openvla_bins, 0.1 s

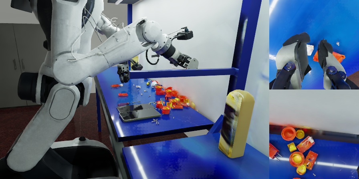R 230 -95 784, 75 48 45, 38 24 -89, 120. L -71 -53 1158, 3 97 23, -59 20 -78, 10. Camera 324, 1 -96 -29

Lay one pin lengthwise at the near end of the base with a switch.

128 128 128 128 128 128 255 135 126 132 123 148 129 21
